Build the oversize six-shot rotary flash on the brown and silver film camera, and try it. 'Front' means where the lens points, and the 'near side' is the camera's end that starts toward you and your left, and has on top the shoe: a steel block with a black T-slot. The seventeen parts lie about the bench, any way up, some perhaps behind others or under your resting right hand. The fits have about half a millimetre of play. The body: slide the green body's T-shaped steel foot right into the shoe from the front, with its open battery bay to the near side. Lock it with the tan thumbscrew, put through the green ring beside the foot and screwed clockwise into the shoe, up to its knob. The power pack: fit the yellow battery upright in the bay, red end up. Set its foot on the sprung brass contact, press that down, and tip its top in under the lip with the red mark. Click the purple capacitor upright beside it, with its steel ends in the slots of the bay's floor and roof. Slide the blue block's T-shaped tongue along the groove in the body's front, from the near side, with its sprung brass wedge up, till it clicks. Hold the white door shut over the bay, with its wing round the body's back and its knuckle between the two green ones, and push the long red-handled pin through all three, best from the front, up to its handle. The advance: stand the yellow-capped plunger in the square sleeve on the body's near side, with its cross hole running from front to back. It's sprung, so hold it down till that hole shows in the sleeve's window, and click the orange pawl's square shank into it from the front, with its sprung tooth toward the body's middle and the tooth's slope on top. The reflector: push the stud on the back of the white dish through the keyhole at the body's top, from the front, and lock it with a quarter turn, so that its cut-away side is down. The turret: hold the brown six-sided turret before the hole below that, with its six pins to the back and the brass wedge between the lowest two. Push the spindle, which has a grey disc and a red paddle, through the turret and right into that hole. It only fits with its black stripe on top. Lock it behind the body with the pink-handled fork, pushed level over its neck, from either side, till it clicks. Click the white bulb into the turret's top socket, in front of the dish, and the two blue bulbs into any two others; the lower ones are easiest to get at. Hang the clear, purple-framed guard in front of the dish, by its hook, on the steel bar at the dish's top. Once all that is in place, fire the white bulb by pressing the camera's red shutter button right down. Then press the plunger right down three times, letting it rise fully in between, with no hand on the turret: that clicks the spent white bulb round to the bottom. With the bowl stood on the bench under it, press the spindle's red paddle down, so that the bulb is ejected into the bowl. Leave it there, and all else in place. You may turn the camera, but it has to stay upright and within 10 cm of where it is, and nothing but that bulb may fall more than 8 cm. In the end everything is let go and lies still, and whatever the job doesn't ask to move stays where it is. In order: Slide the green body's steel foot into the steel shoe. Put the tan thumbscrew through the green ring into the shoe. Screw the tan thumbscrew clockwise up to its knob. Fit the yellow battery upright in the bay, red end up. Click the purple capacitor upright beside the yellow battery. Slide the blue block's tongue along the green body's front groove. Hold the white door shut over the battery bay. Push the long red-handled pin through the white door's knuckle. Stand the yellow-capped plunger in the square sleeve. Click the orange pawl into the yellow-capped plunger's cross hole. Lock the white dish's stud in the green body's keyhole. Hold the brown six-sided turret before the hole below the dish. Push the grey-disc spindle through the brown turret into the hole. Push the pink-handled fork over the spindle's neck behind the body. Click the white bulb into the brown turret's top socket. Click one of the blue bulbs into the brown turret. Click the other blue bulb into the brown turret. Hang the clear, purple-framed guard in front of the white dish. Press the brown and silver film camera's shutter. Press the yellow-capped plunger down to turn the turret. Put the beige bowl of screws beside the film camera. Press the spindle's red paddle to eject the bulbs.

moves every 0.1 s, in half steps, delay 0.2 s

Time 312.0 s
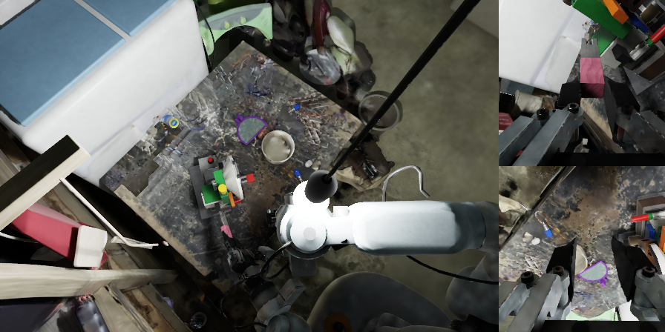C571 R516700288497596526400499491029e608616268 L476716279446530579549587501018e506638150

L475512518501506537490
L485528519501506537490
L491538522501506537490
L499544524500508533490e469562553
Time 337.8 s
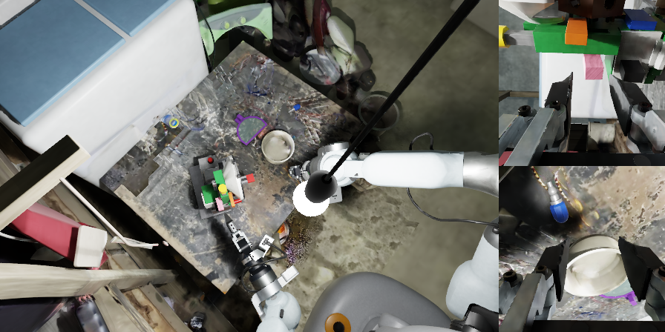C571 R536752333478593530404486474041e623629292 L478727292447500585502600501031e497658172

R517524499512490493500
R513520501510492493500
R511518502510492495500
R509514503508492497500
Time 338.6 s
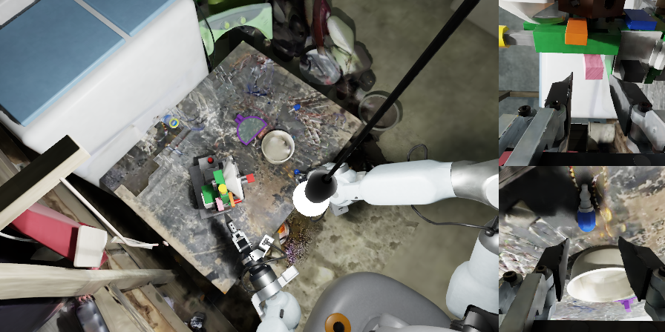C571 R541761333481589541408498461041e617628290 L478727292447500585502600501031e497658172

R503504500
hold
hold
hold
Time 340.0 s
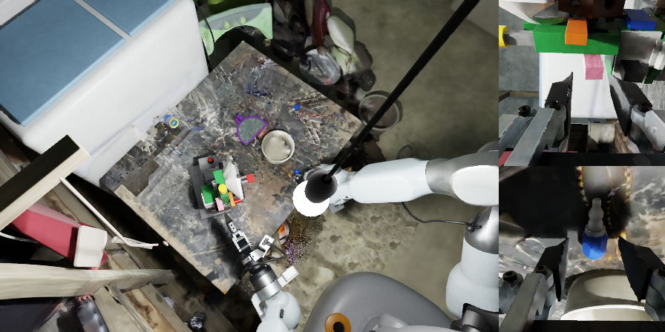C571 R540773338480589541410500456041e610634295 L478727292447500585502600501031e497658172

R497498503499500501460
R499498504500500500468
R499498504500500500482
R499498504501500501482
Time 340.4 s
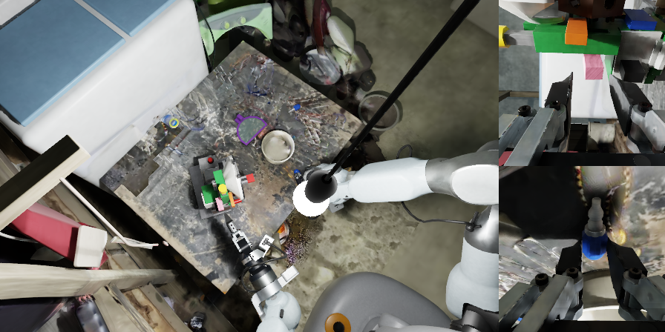C571 R540773338479589541410499455019e610634295 L478727292447500585502600501031e497658172

R499498501501500501482
R499486501
R500474500
R499454501
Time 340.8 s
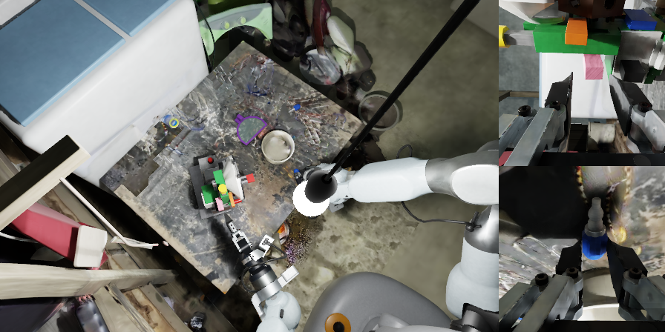C571 R539772338479589541410499455019e611633295 L478727292447500585502600501031e497658172

R499444501
R497462503
R497486503e498488487
R501498501e494494492
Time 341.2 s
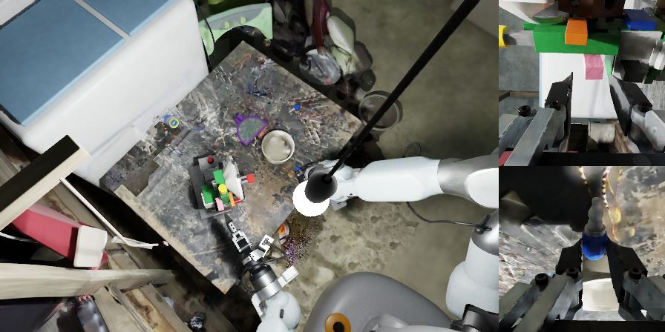C571 R539764339478588541410499456019e613630292 L478727292447500585502600501031e497658172

hold
hold
hold
hold
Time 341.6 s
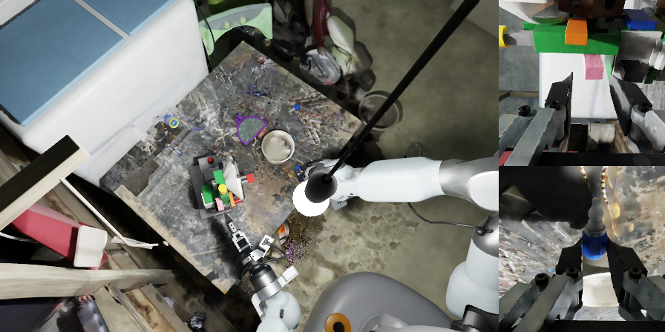C571 R539764339479588541410499456019e615630292 L478727292447500585502600501031e497658172

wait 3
R480490498489502509490
R460482496477506519490
R446470502474510525490
R445470503474510525490
R446470502474508525490
R448470503474508525490
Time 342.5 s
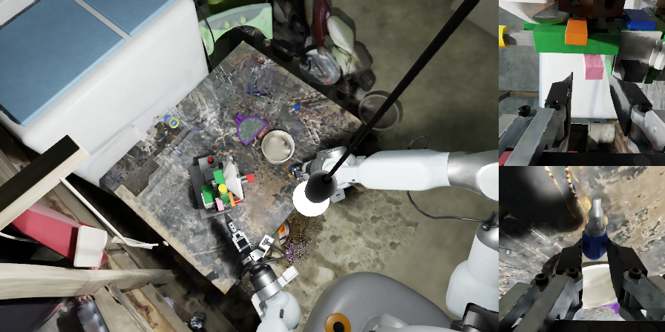C571 R531760337468591526410479462019e621633296 L478727292447500585502600501031e497658172

R448472503474510525490
R448474503472510524490
R449476502474508522490e508526521
R449474502475508523490e505526521
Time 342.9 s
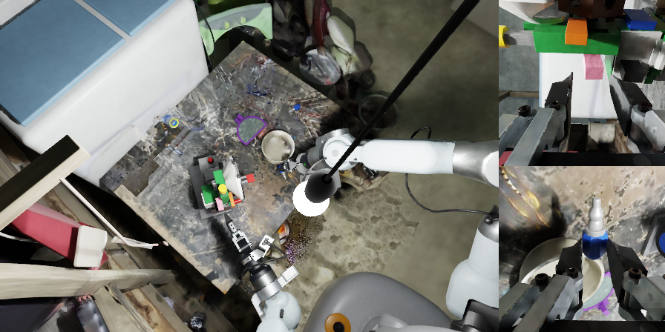C571 R520754336452587508414455475019e626638302 L478727292447500585502600501031e497658172

R450474500472510524490
R452476502472510524490
R451476503474508522490
R449476502474508522490
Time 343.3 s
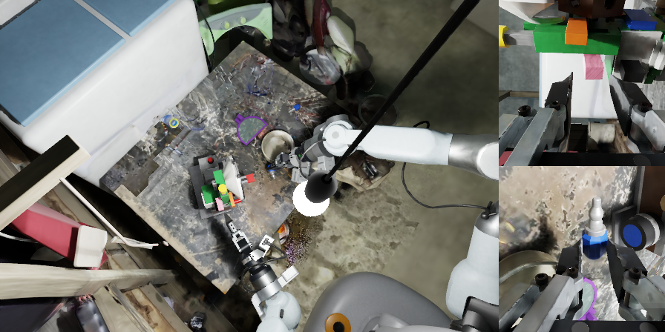C571 R511750335440580497421440489019e628644305 L478727292447500585502600501031e497658172

R451476503472510524490
R452478502472510524490
R452478502474510522490
R450476500474508522490
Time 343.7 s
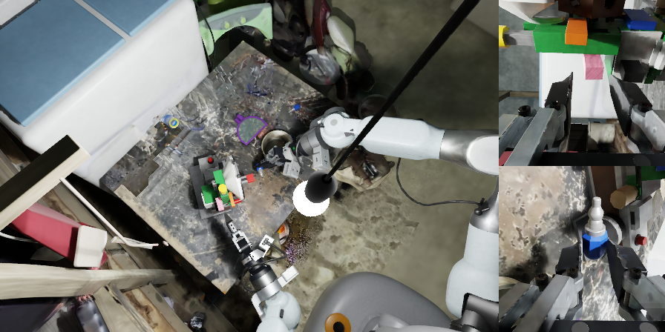C571 R501744334427567486432427507019e627650310 L478727292447500585502600501031e497658172

R449476502472508524490
R449478502472510524490e494552524
R450484500477508519490e492548520
R456486497482506516490
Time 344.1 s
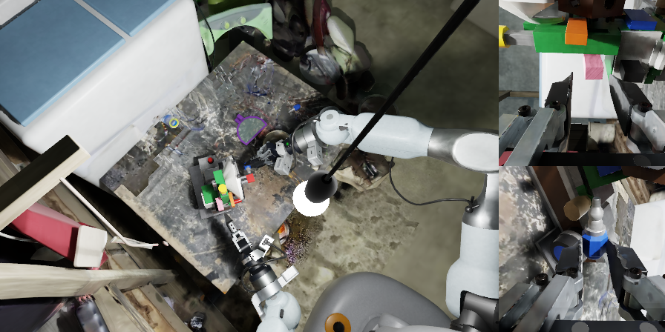C571 R490739333416551479445420526019e625657313 L478727292447500585502600501031e497658172

R467488500489504512490
R473496497496502504490
R476500497e492518506
R477498495e496520507
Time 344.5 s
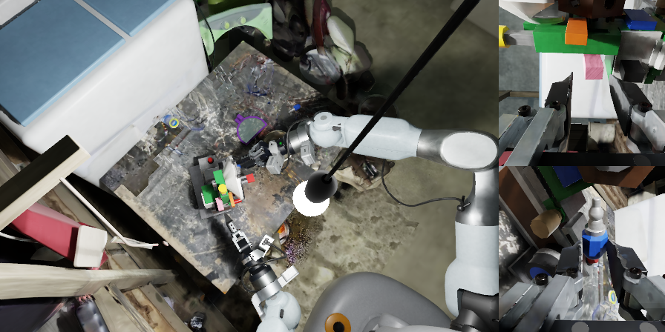C571 R483737332412542477453419534019e623664316 L478727292447500585502600501031e497658172

R484498499499502501490
R486500500
R484502499
R483500498
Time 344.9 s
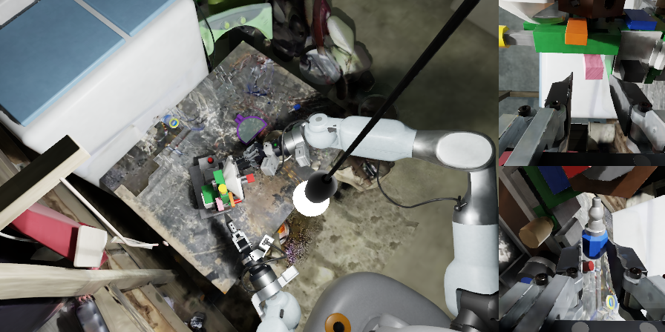C571 R480737331412541478453419535019e621666317 L478727292447500585502600501031e497658172

R486500500499500501490e496518504
R492502503e502518507
R499502507
R500502506
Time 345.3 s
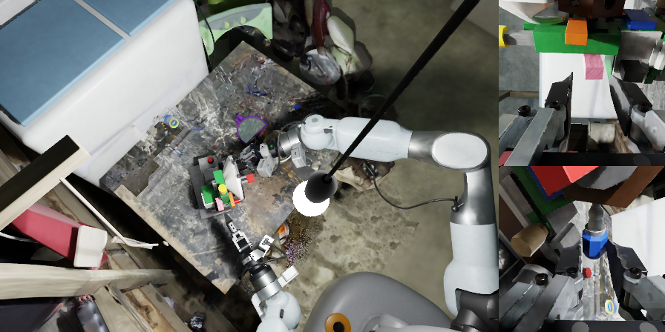C571 R477737330412541477453419535019e620666317 L478727292447500585502600501031e497658172

R499502504
R499502504
R500502503
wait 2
R500498503504504496490
R500496503507506493490
R500492497504502496490
R501498496
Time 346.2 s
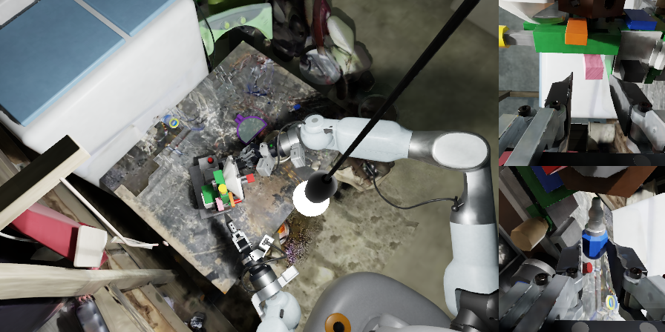C571 R477736331412543480452419534019e621667317 L478727292447500585502600501031e497658172

hold
hold
hold
hold
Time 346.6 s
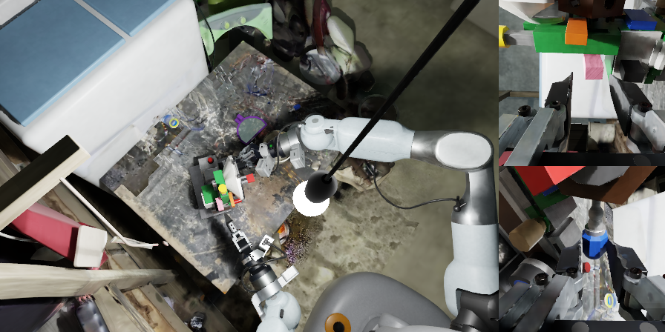C571 R478736331412544480452419534019e621665316 L478727292447500585502600501031e497658172

R501498496
R503498491
R502496489
R504494490
R503494494
hold
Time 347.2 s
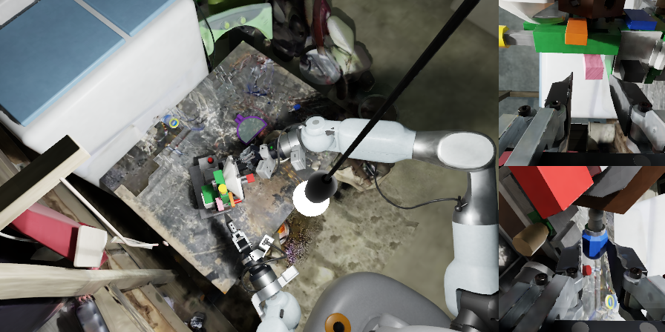C571 R478735329413544480452419534019e622665316 L478727292447500585502600501031e497658172

hold
hold
R501496490
R502490483499498499490
R505486477
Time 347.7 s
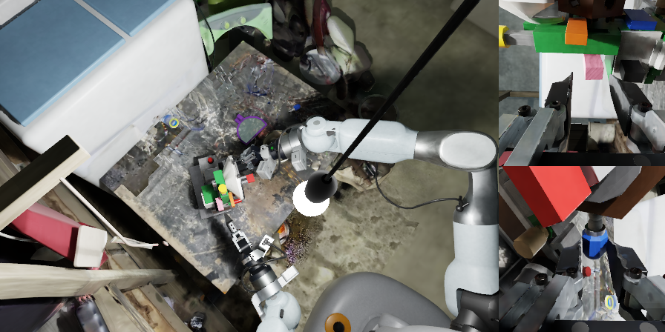C571 R478735328413545481451419534019e623664316 L478727292447500585502600501031e497658172

R503484476497498503490
R502490480
R500496489
R498496493
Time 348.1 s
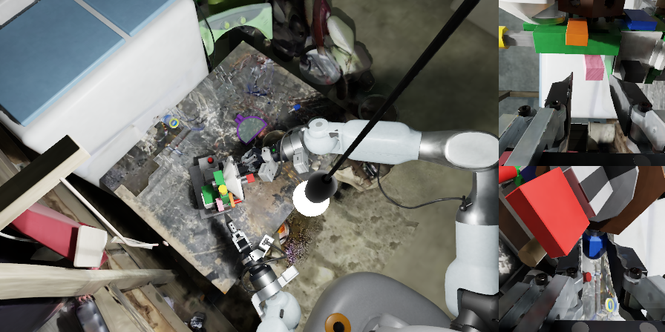C571 R480733325413544480452420535019e625664316 L478727292447500585502600501031e497658172

R498496496
R497498494
R497498494
R498498496
R498498496
R497498494
R497498494
R498498496
R497498494
R497498494
R498498496500498500515
R498498496500498500515
R498496496500498500513
R499496499500500500505
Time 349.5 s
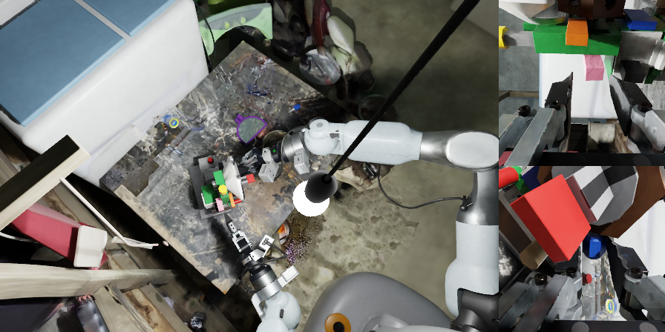C571 R480733325413544479451420534030e625664316 L478727292447500585502600501031e497658172

R497496500
R497498500
hold
hold
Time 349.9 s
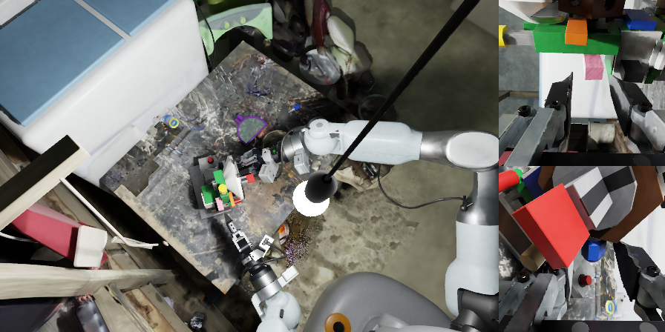C571 R479733324413544479451420534032e627664316 L478727292447500585502600501031e497658172

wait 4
R524488509
R549478515
R560484532494506500500
R556500536489510498500
R552516546486514495510
R547520552484516493510
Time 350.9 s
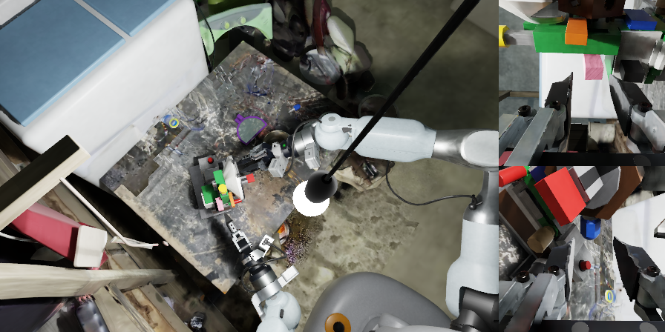C571 R489731330412544481452421539032e634665316 L478727292447500585502600501031e497658172

R546522554483516492507
R546522559483518492500
R544522561484520493500
R544524558484518493500
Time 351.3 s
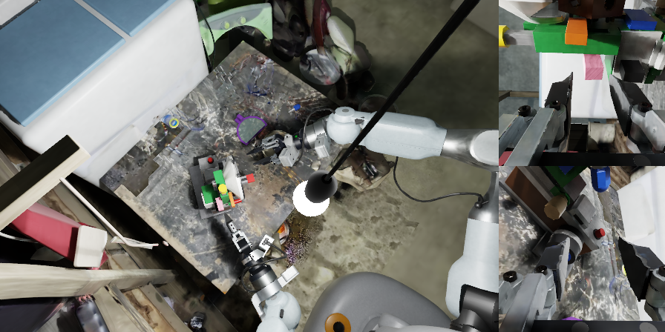C571 R498735340413546485453430554041e641668317 L478727292447500585502600501031e497658172

R546524557483518492500
R544524561483518492500
R546524559483518495500
R546526559484520493500
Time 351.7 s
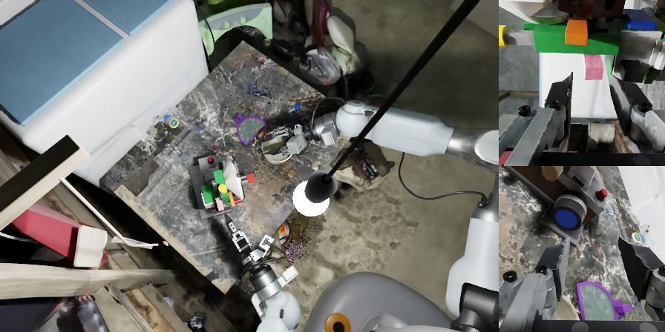C571 R507740351414549490458440568041e646670317 L478727292447500585502600501031e497658172

R549530559483520492500
R546526557483518492500
R546528559483518492500
R547528561483518492500
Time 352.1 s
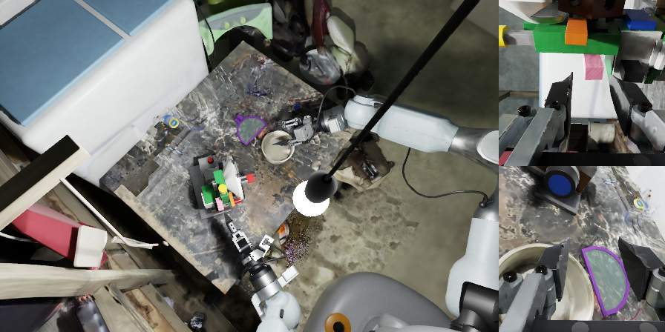C571 R516744362415552495465451580041e648673317 L478727292447500585502600501031e497658172

R547528561483518492500
R547528561483520492500
R547530561483520492500
R547528558483518492500
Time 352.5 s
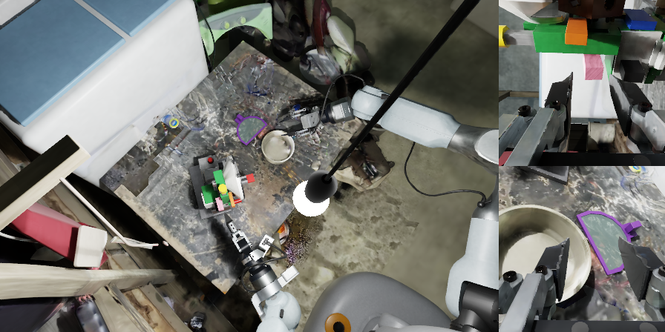C571 R525750375418557499475465590041e648675317 L478727292447500585502600501031e497658172

R547528561483518492500
R544524561484518493500
R547526561484518493500
R547526561483518492500
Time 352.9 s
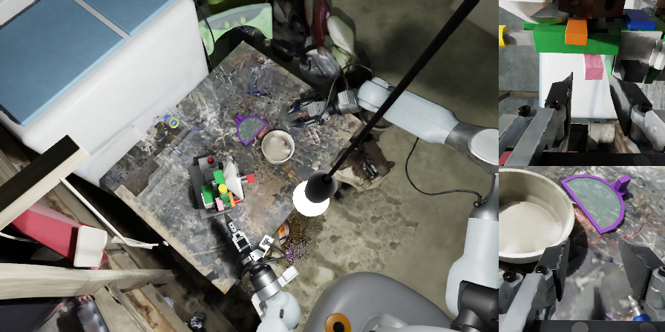C571 R533755385420560501484477596041e646677318 L478727292447500585502600501031e497658172

R547526561484518491500
R543522557486518492500
R528514537491512495500
R522512532493508496500
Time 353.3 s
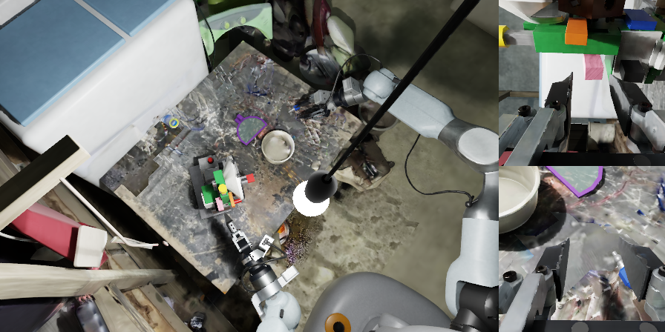C571 R542760396424565503496490599041e641679319 L478727292447500585502600501031e497658172

R521512528491508497500
R525514532493510496500
R521510525496508496500
R513506518497506497500
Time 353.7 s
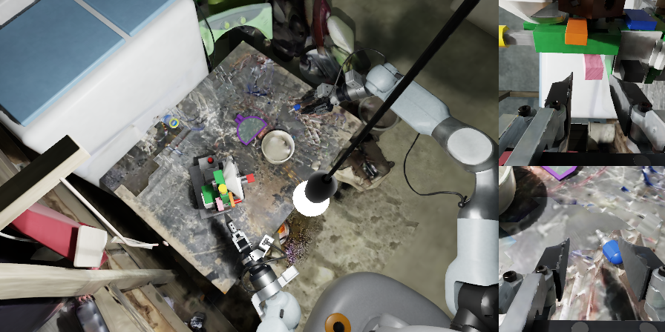C571 R546762401425566504501496600041e638681320 L478727292447500585502600501031e497658172

R510506512496504499500
R510506512496504499500
R512506514497504497500
R510504512497504497500
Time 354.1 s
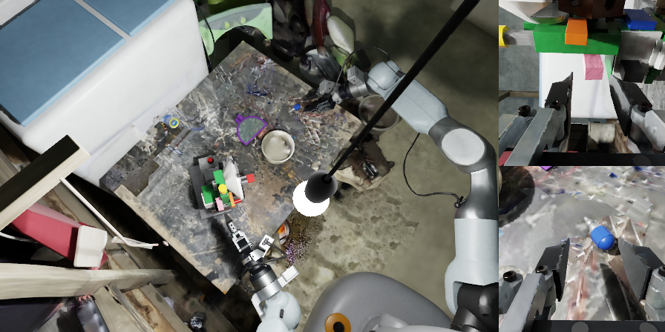C571 R548764404426568504505499600041e635683321 L478727292447500585502600501031e497658172

R510506512
R506502508
R504502504
hold
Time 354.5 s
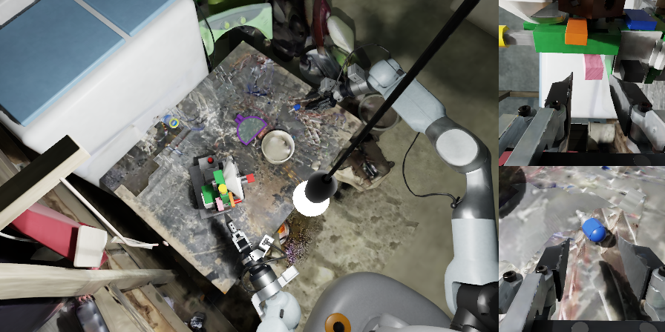C571 R550764406427569505507500600041e634685321 L478727292447500585502600501031e497658172

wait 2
R482514499
R467530500499498501500
R459540500
R466540504
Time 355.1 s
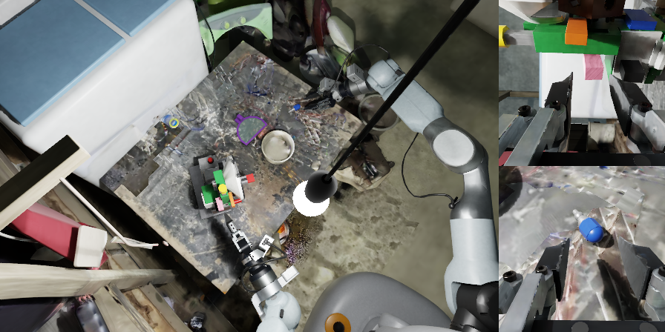C571 R546767405426568504506501600041e631687321 L478727292447500585502600501031e497658172

R480524503
R492512503
R495506506
R496504502
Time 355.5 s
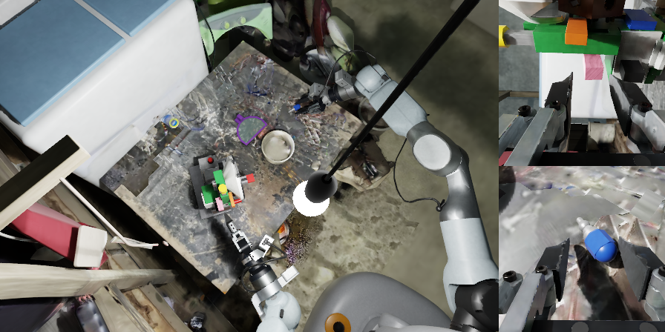C571 R541772406427568504506501600041e624692322 L478727292447500585502600501031e497658172

hold
R500498500499500501460
R500500500499500501460
R501500501500500500469
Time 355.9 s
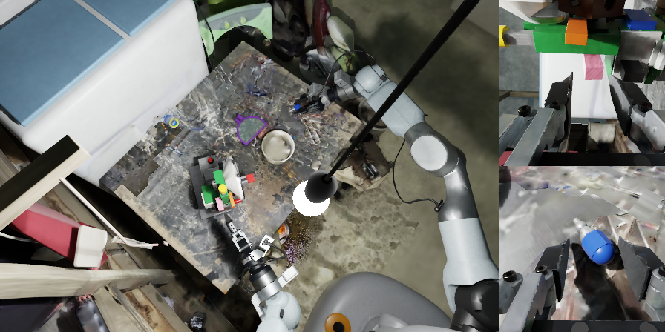C571 R540773406426568503506501600032e623693322 L478727292447500585502600501031e497658172

R501500501501500499481
R500500500500500500481
R500500500500500500481
R500488500
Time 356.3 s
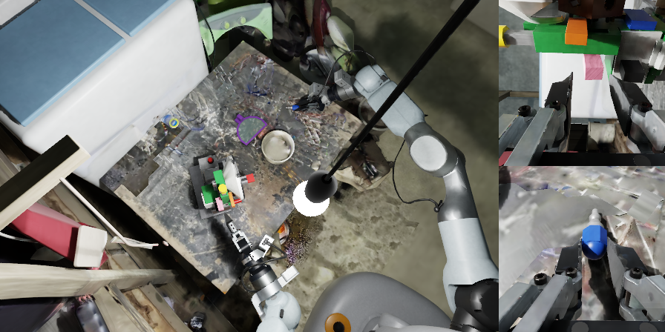C571 R540773406426568504506501600020e623693322 L478727292447500585502600501031e497658172

R501476501
R500456500
R503448500
R499462499
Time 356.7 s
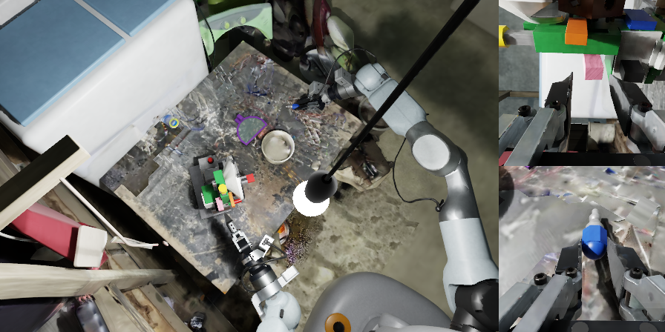C571 R541769406427568504506501600020e624691321 L478727292447500585502600501031e497658172

R499486499
R503502497
R503502500
hold
